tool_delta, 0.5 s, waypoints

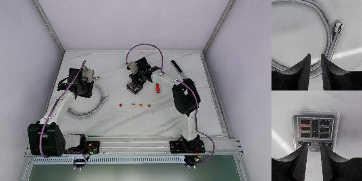R 14 886 572, -47 81 36, 64 3 77, 26. L -275 827 461, 14 83 54, 97 0 -25, 22. Camera 945, 1 86 50, 100 -1 0

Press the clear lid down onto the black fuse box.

R518499476498500500499 L499501500500500500501
